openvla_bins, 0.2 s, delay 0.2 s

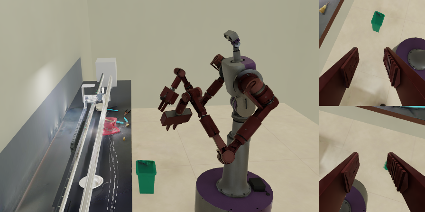R 12 22 2086, -50 86 10, -38 -32 87, 38. L 67 130 1701, -23 59 78, 92 -13 37, 35. Base. Camera 848, 0 -94 -34

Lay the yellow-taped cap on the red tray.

128 128 127 127 128 128 105 128 128 128 128 128 128 94 136 129 128
